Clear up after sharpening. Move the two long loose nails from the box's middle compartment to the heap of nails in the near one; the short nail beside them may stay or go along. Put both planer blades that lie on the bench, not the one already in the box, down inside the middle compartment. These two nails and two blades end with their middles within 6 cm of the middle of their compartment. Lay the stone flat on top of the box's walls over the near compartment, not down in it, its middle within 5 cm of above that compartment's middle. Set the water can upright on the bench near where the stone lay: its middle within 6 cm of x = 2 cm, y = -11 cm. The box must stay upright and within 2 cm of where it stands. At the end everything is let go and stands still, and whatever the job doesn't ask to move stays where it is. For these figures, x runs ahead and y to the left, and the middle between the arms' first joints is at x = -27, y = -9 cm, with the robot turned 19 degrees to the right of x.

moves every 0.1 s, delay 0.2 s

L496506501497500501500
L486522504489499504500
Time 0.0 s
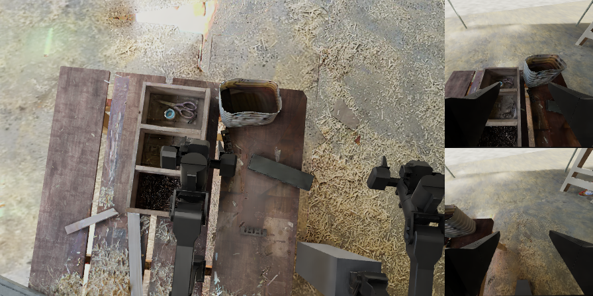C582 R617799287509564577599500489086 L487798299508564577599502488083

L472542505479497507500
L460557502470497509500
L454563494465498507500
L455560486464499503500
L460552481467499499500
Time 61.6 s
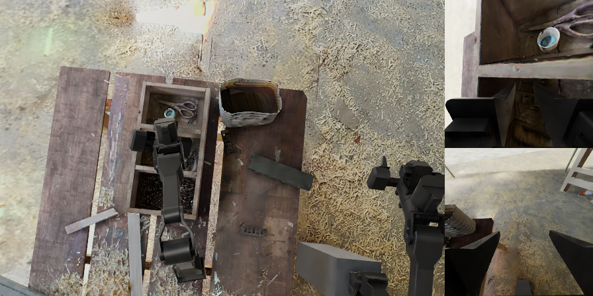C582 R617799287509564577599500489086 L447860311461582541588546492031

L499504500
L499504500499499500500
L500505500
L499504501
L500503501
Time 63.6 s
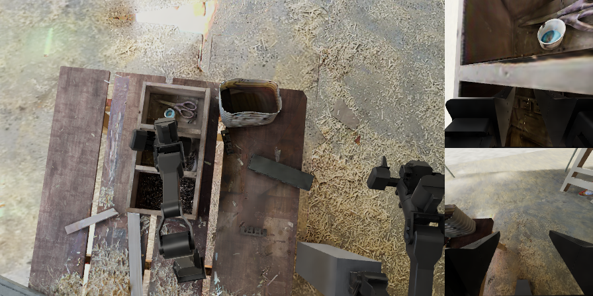C582 R617799287509564577599500489086 L446865311460582541588547492031

hold
L500502499
L501502498500501501500
L503502498499500499500
L504502498498499497500
L505502498497500496500
L506502498497500497500
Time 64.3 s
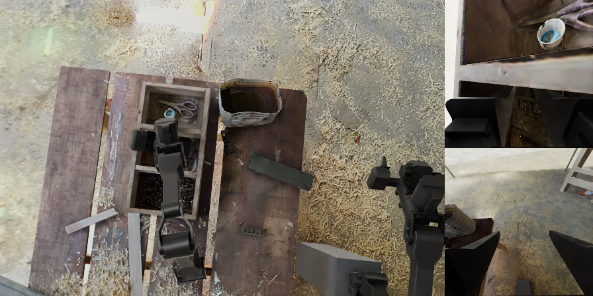C582 R617799287509564577599500489086 L446865311460582540588547492031

L504502499498500498500
L504502499499500497500
L505501499499500497500
L506502498499500496500
L506502499499500496500
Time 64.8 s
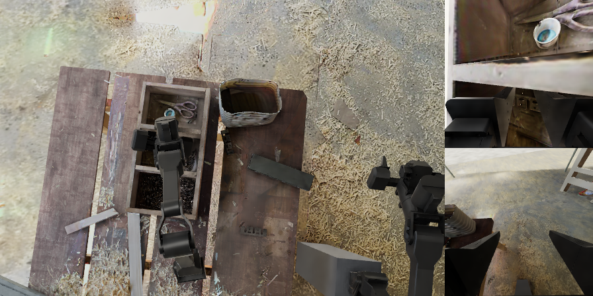C582 R617799287509564577599500489086 L448865311463585537590543492031

L504502498499500497500
L504501498499500498506
L504501498499501497506
L503501498500500497511
L504500499500501497508
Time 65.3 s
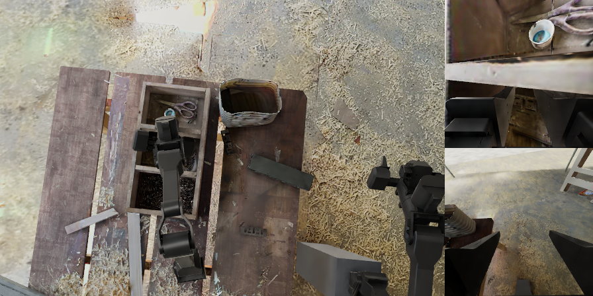C582 R617799287509564577599500489086 L450865310467587536592538492032

L504501498498500498511
L503501498497500497508
L502500499497499497511
L503501498497499497507
L503501498498500498511
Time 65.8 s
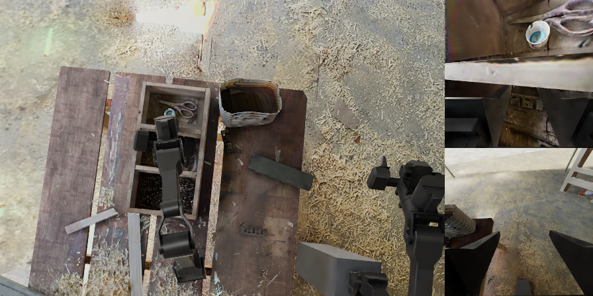C582 R617799287509564577599500489086 L451865310471589535594534491045

L503500499499500499508
L503500499500500499511
L504501499500501498508
L503500498499500499510
L502501499498500499507
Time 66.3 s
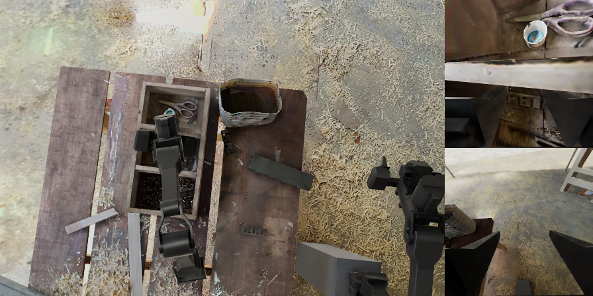C582 R617799287509564577599500489086 L452865310473591533595531491057

L502500500498500499510
L501500499498500499507
L502500499498500499509
L502500499498500499507
L501500499499499500506
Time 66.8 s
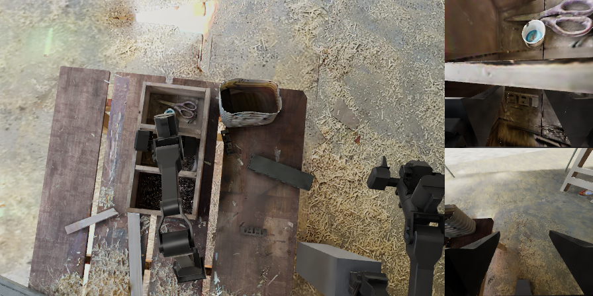C582 R617799287509564577599500489086 L453865309475592531595529491068

hold
hold
hold
L501499499
L501497499
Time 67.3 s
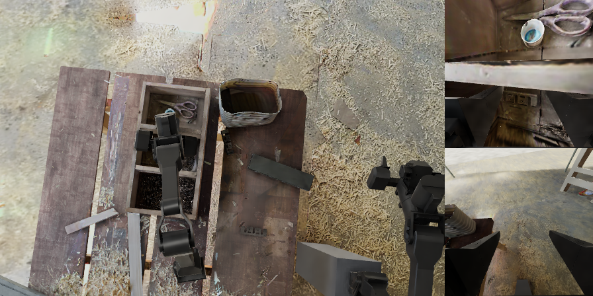C582 R617799287509564577599500489086 L453865309475592530595529491071

L501495500
L502495501
L501493502
L500493501
L500493501
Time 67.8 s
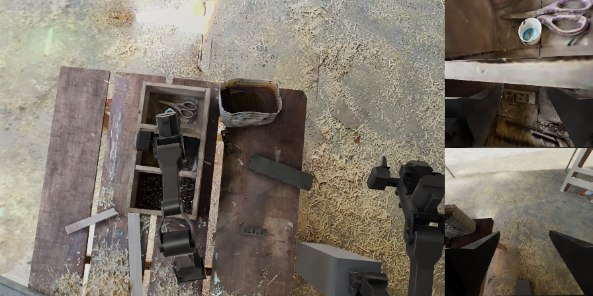C582 R617799287509564577599500489086 L454864308475593528595528490071

L500493501
L500492502
L500492502
L500494501
L501495501501500498500
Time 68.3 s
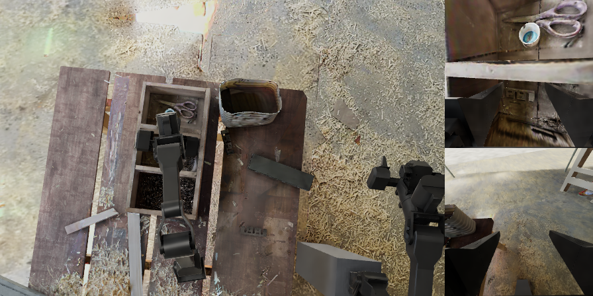C582 R617799287509564577599500489086 L455862308476593528595528490071

L502496501501501496500
L503495500501501495500
L503494500501500495500
L503494501501500495500
L503496501501500496500
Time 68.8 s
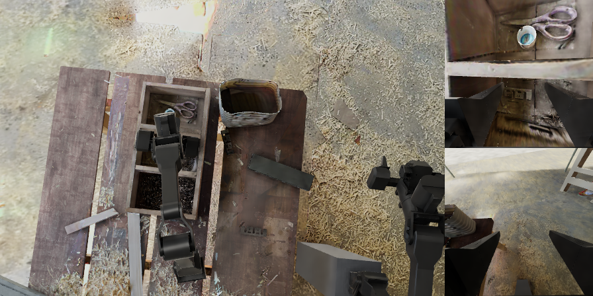C582 R617799287509564577599500489086 L456861308481594529597523490071

L503496501502501496496
L503497501502501496500
L504497500501500495500
L505498500501500494500
L505497501502501494500
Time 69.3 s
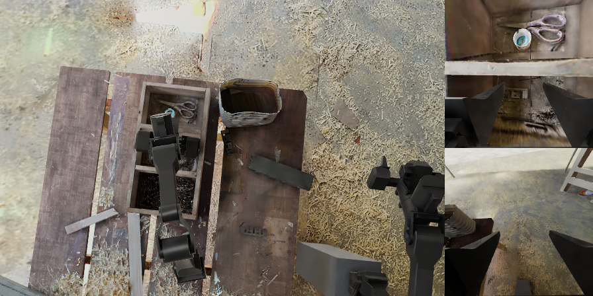C582 R617799287509564577599500489086 L458860308488595530598515489065

L504496500502501495500
L503498500501500496500
L503497500501500496500
L504497500501500496500
L504498500501501496500
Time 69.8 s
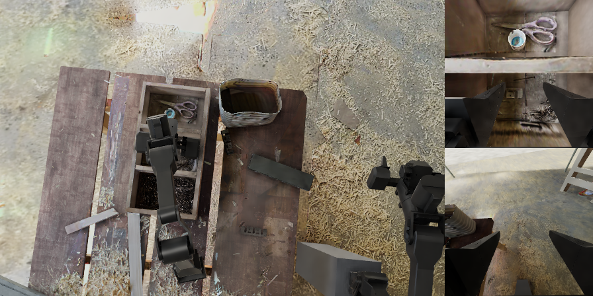C582 R617799287509564577599500489086 L460859307497595531599507489065

L504499500501501495500
L504499500501501495500
L504498500501500495500
L505498499501500495500
L503498500501500497500
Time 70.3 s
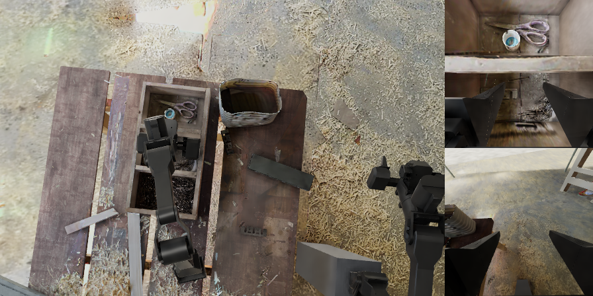C582 R617799287509564577599500489086 L462859307505594532599498488065

L502498500501500497500
L503498501502500496500
L504498500502501495500
L504498500501500495500
L505498500501501495500
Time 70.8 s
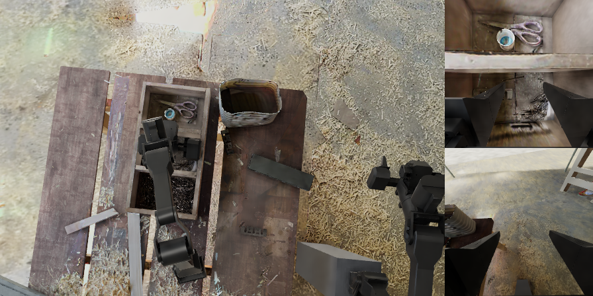C582 R617799287509564577599500489086 L464859306513593533599491488065

L504498500501500495500
L504498500501500495500
L502498500501500497500
L503499501501500497496
L503501500501500497500
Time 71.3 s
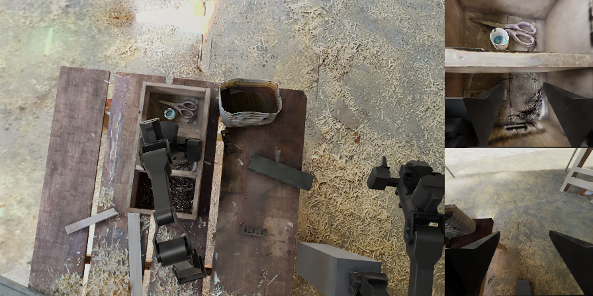C582 R617799287509564577599500489086 L466859306521592534598483487065

L503500501501501496500
L503501500501501496500
L503501500501500496500
L503500500501500497500
hold
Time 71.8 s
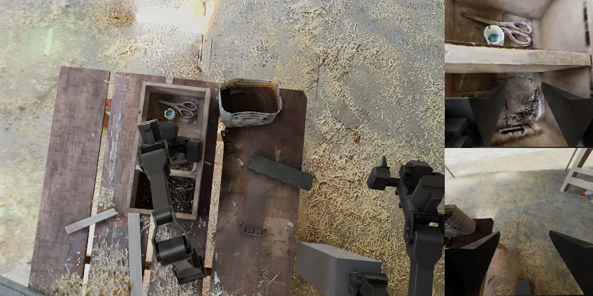C582 R617799287509564577599500489086 L468860305527590535596476486059

L500498501
L499498501
L499498501
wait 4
L500501502499500500500
L500502503498499500500
L500503504498498501500
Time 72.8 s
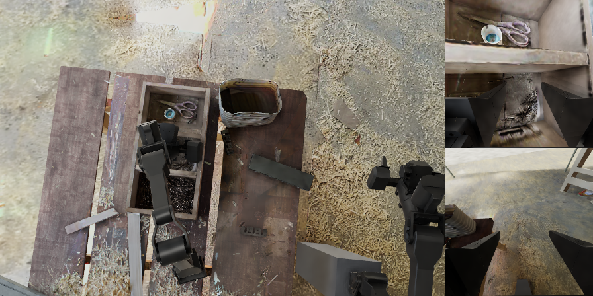C582 R617799287509564577599500489086 L469860306529589535596474486059

L500503504498498501500
L500502503
L500502503498500500500
L500503503498499500500
L501504503498499500500
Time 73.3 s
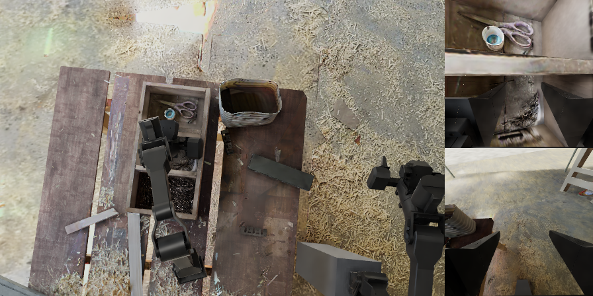C582 R617799287509564577599500489086 L469861307527590533596475488059

L501504502497499500500
L500502502
L500503501
L500505500
L500504499
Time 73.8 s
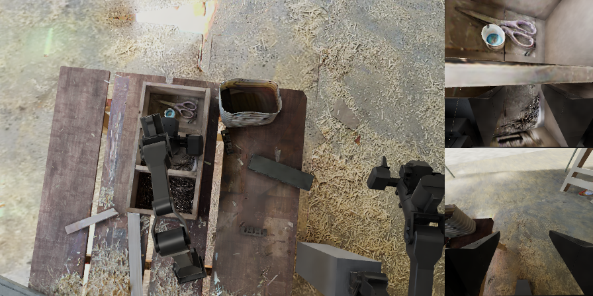C582 R617799287509564577599500489086 L469862309527591531596475491059

L500504499
L500504500
L501503500
L500504499
L500503499
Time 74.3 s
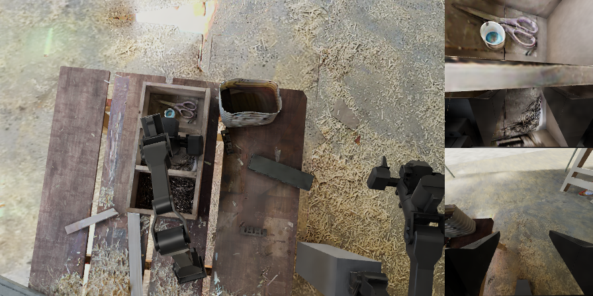C582 R617799287509564577599500489086 L469864309527591531596475490059

L500503499
L500503500
L500504499
L500500500
L500500500
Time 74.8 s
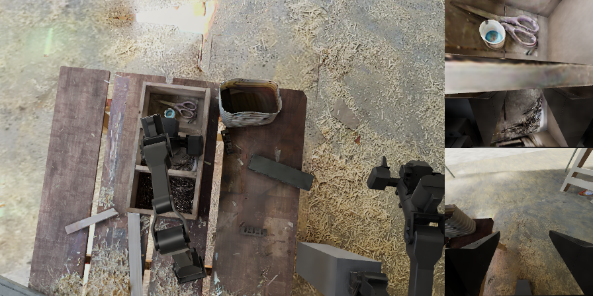C582 R617799287509564577599500489086 L469865309527591531596475490059

hold
hold
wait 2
L501502498
L502502497
L502501497500497498500
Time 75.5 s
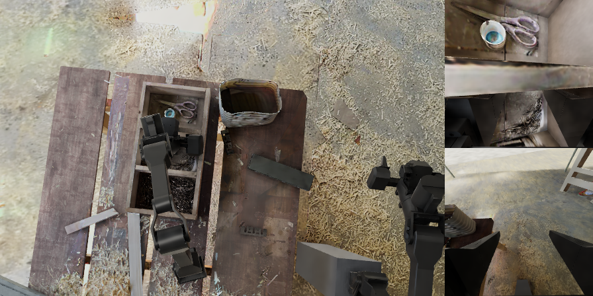C582 R617799287509564577599500489086 L469865309527591531596475491059

L503502497499494497500
L503502498500492496495
L503502498500493496495
L503502498498493496495
L504502497497494496496
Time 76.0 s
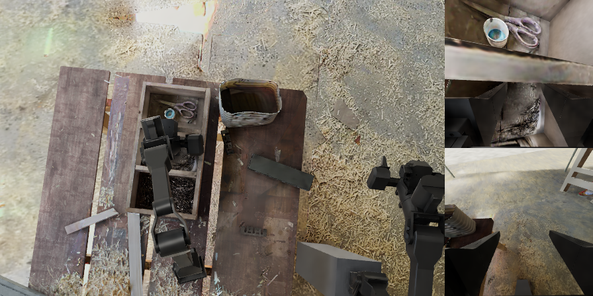C582 R617799287509564577599500489086 L469865308527590534596472498055

L504501498498493497495
L504503497497493497495
L502502498498496498500
L501502498
hold
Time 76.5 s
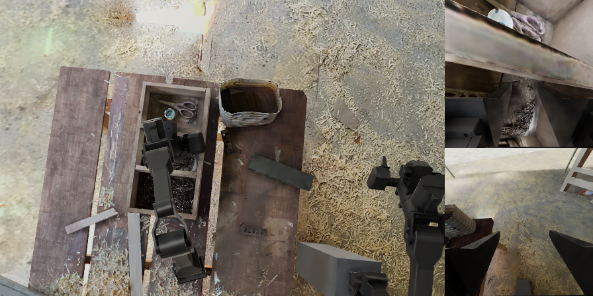C582 R617799287509564577599500489086 L470865308528590534594467510043

L501502499
L501499499
L500497499
L499496499
L499495501
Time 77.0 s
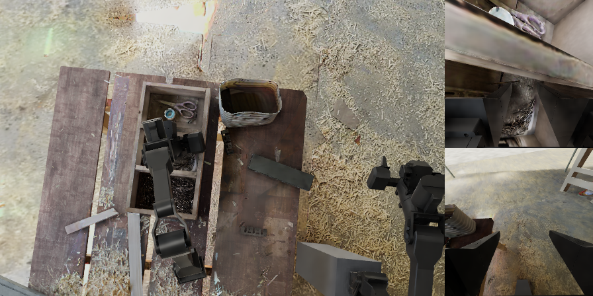C582 R617799287509564577599500489086 L471865308528590534594467511043

L500494502
L499494501
L499495500
L498496502504503502509
L498496502508507504509
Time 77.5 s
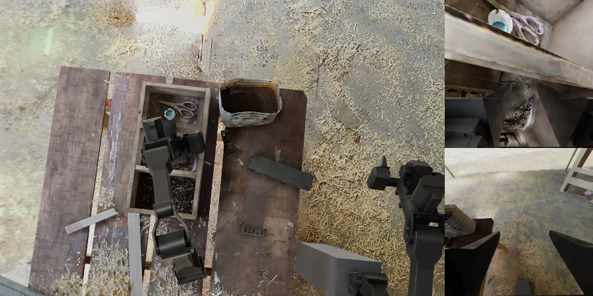C582 R617799287509564577599500489086 L471863307528590533594466511043

L498495502508507505505
L498496502508507504511
L497495503509508504511
L497497502508507504507
L498498501504504503500
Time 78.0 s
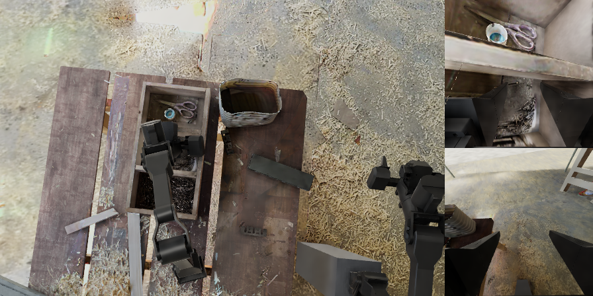C582 R617799287509564577599500489086 L470862308527587540596472497059

L500498501
hold
hold
hold
hold
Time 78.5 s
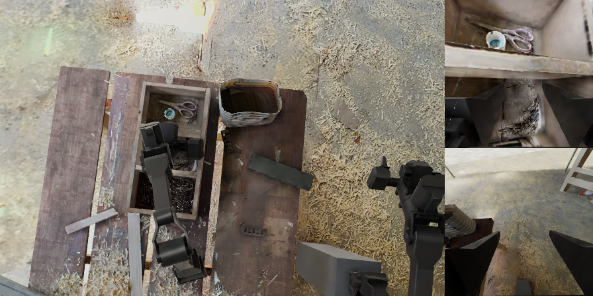C582 R617799287509564577599500489086 L469861308527586543596475491063

L499501501493501501500
L499504500485503503500
L499502500489503502500
L500503500495502501500
L500505500498500500500
L500505500497500501500
L500504500
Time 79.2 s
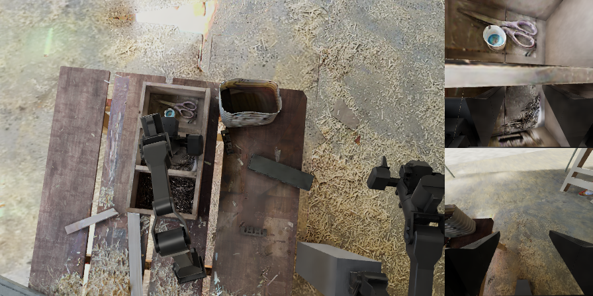C582 R617799287509564577599500489086 L469862309526592530597476491063

L499503501
L500503501
L500503500
L501503500
L500503500
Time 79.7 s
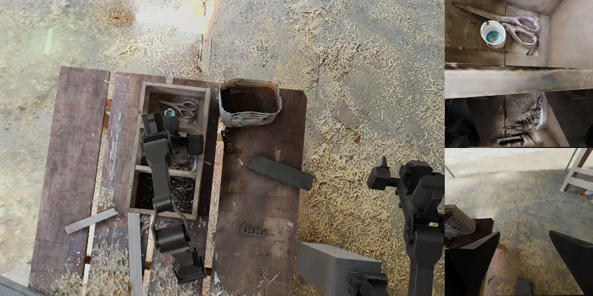C582 R617799287509564577599500489086 L469864309525593528597477491063

L500503500
L501504499
L501503500
L500503500
L500500500
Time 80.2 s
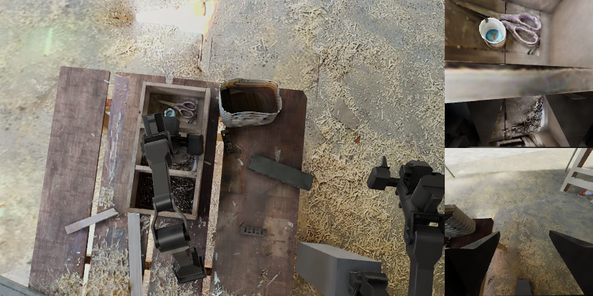C582 R617799287509564577599500489086 L469865309525593528597477491063

L500500500
L500499501
hold
hold
hold
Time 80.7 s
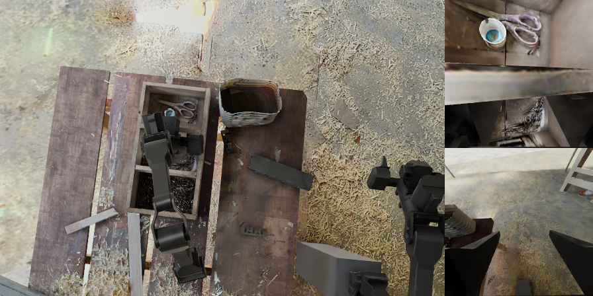C582 R617799287509564577599500489086 L468865309525593528597477491063

L500500500
L500501498
L502501496500501499500
L503500496
L503501496
L502500497
L502501497498500499495
L501501496497500499495
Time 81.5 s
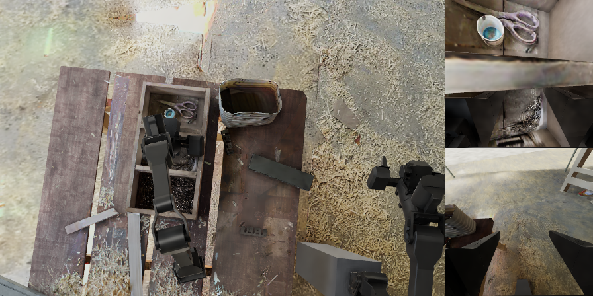C582 R617799287509564577599500489086 L469865308526592528597476490063

L501502497497501500495
L501500498
L501500497498500500500
L502502495
L501501495498501500500
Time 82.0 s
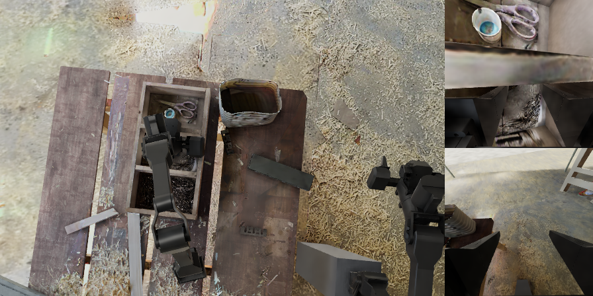C582 R617799287509564577599500489086 L470865306526593525596475491054

L501500495
L501500494497501500500
L502501496
L501500497
L501500496
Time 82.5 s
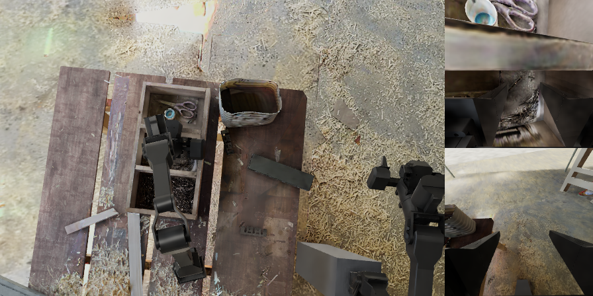C582 R617799287509564577599500489086 L470865304527594521596475490054

L501500495
L501501495500500499500
L501500495
L501500497
L501501496499500498500
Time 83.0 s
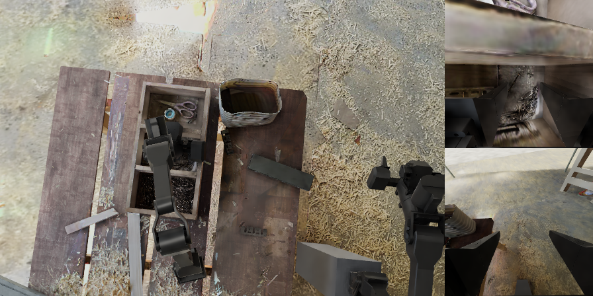C582 R617799287509564577599500489086 L471865302527594521596475490054

L500500496
L501500495500500497500
L502501494
L501500495500500498500
L501500496
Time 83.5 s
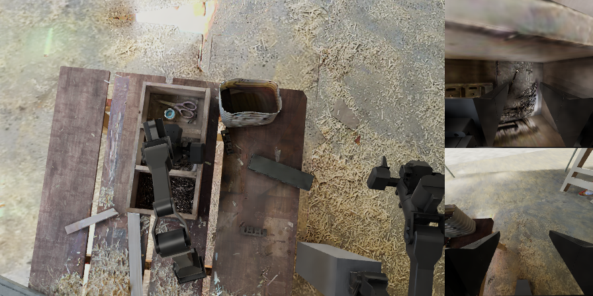C582 R617799287509564577599500489086 L471865301530593521595472490054

hold
hold
hold
L500499500500500500496
L500497500
L498496501
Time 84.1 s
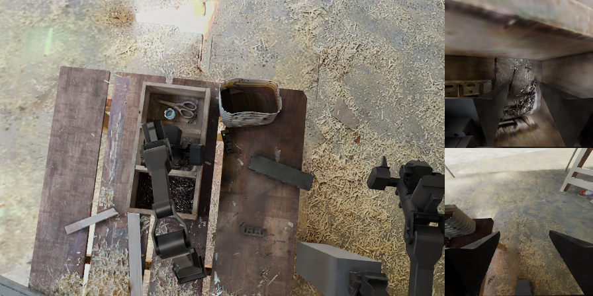C582 R617799287509564577599500489086 L471865300531593521595470490054

L498494502500500501500
L498495502
L499495502500500502500
L498496502
L498498503500500502495
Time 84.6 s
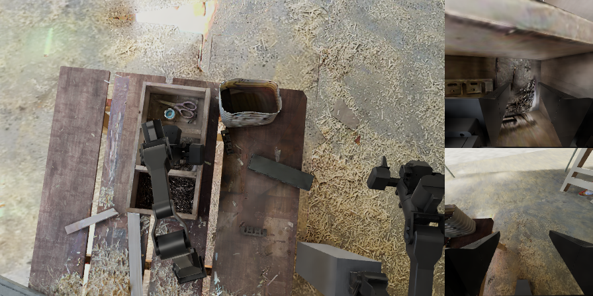C582 R617799287509564577599500489086 L471863300530593520595471491048

L497500503499500503495
L495500504499500504495
L496499504500500504500
L496500504500500504500
L497500504499501503500
